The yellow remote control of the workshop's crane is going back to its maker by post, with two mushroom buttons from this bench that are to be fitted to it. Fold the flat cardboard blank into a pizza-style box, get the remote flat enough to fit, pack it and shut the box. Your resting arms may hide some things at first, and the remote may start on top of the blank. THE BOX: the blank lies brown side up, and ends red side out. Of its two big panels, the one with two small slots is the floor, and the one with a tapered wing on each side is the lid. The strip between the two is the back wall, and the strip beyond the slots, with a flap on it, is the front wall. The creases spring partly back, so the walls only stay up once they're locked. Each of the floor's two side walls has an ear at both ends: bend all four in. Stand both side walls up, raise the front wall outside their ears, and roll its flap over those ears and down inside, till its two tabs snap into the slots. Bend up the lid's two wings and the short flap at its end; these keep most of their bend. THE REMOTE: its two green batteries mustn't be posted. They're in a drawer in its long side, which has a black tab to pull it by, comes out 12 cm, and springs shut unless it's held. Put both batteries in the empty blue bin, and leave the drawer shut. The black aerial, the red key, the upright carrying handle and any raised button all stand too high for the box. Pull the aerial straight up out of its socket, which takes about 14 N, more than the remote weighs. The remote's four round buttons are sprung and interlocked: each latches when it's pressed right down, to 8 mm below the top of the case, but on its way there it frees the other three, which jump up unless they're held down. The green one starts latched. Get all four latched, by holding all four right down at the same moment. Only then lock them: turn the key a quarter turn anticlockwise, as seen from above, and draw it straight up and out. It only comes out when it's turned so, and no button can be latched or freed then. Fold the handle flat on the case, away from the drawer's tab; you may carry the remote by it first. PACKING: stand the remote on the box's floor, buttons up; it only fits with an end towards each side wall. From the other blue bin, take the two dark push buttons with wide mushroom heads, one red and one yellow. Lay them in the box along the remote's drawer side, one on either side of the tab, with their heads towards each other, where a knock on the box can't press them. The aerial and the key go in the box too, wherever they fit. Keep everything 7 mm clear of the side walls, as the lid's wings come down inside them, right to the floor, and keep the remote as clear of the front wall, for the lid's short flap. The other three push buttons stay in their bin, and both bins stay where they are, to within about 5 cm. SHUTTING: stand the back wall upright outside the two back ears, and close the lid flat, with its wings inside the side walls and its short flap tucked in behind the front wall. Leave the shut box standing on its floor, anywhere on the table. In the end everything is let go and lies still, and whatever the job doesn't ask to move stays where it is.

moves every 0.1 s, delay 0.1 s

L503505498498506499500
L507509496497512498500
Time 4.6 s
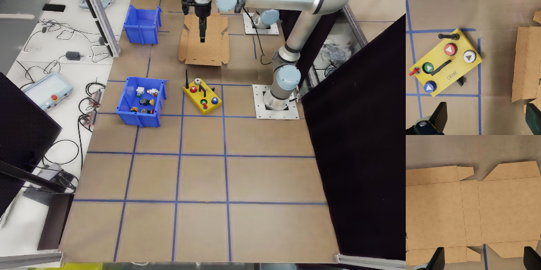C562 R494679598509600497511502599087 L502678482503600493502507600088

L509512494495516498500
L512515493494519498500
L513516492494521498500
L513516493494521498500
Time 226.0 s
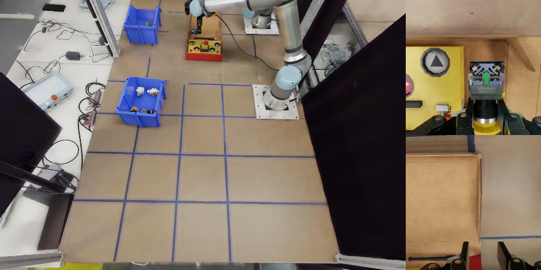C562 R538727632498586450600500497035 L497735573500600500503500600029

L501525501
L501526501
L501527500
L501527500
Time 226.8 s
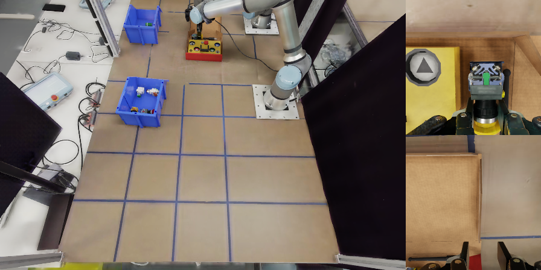C562 R538727632498586450600500497035 L497745573500600500503500600029

L501517500
L501512500
L501508500
L501505500
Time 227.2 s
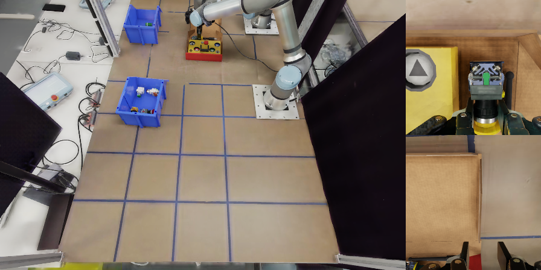C562 R538727632498586450600500497035 L497749573500600500503500600029

L501504500500500500514
L501503500500500500505
L501502500500500500505
L501501500500500500505
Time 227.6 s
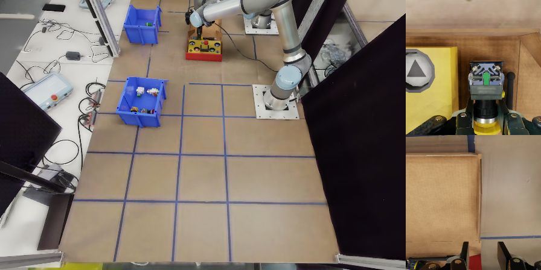C562 R538727632498586450600500497035 L497750573500600500503500600030

hold
hold
hold
hold
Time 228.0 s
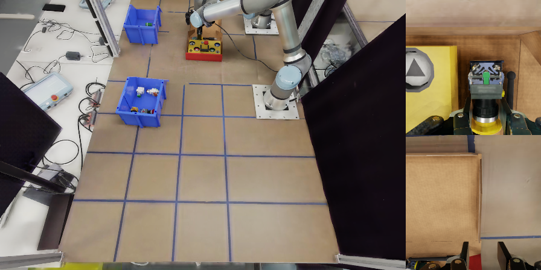C562 R538727632498586450600500497035 L498750573500600500503500600034

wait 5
L499479500
L499459500
L499439501500500500505
L499426501500500500505
L499419500500500500510
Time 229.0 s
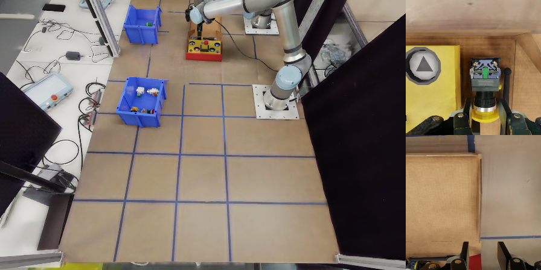C562 R538727632498586450600500497035 L498741573500600500503500600034

L500416500500500500510
L500435500500500500507
L500455500500500500505
L500473500
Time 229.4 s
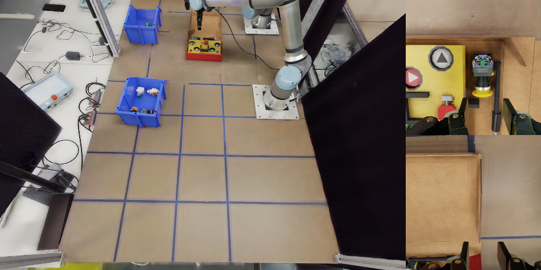C562 R538727632498586450600500497035 L498725573500600500503500600043

L500486500
L500493501
L500496501
hold
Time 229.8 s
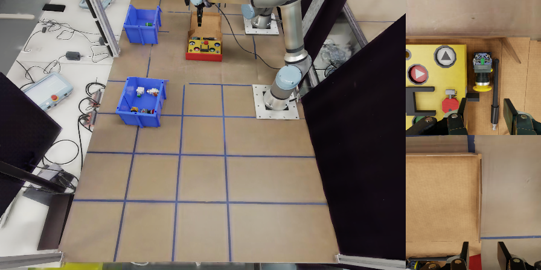C562 R538727632498586450600500497035 L498720573501600500503500600044

hold
L500502500
L500503500
L500503500
L500503500
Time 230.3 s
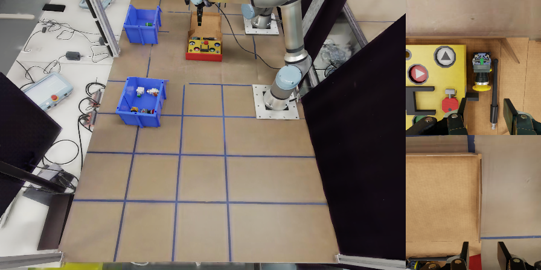C562 R538727632498586450600500497035 L497719573500600500503500600044

L500503499
L500502499
hold
hold
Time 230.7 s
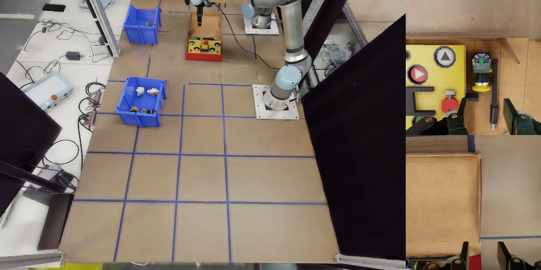C562 R538727632498586450600500497035 L498719573500600500503500600044

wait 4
L493500495
L474502479
L446504454
L414507421
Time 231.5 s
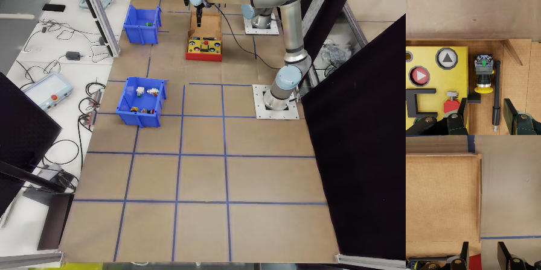C562 R538727632498586450600500497035 L496720571501600500503500600044

L424506429
L404509400
L428507421
L410509387500499501500
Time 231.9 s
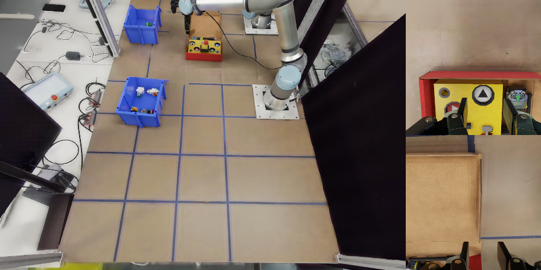C562 R538727632498586450600500497035 L474722550501600500503500600044

L431507410
L415510371
L436508397
L424511356
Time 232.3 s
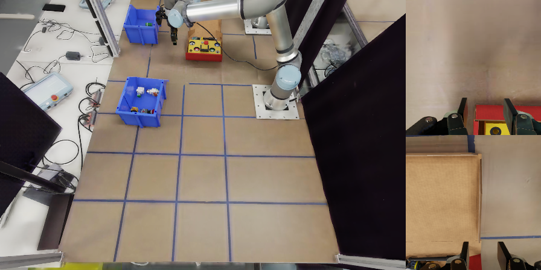C562 R538727632498586450600500497035 L458724528500600500502500600044

L444508387
L437511347501499500500
L454508381
L453511345
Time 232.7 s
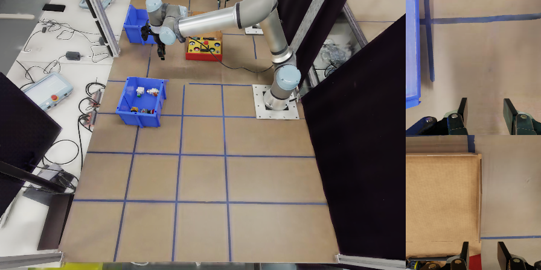C562 R538727632498586450600500497035 L442727497500600500502500600044

L467508381
L470511351
L480508387
L484509365
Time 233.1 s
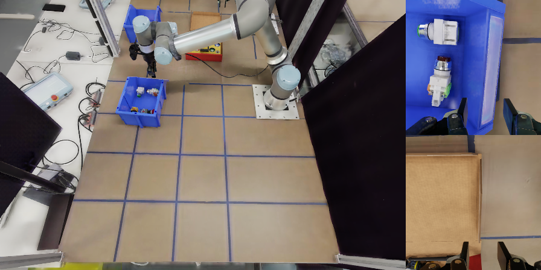C562 R538727632498586450600500497035 L433729464501600500501500600044

L490507398
L494507386500499501500
L498507389
L500506404
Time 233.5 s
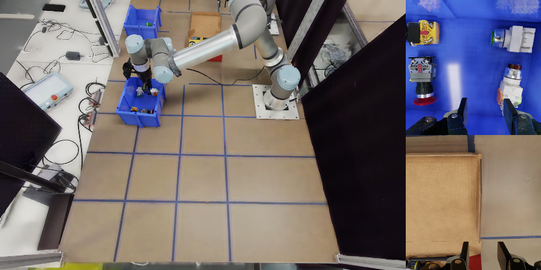C562 R538727632498586450600500497035 L430731436501600501501499600044

L501504431
L501502458
L500501478
L500500489
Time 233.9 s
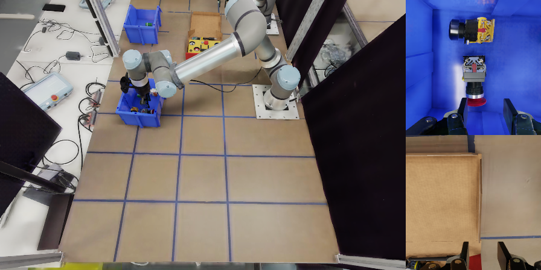C562 R538727632498586450600500497035 L431733418500600501500499600044

L499500495
L499499498
hold
hold
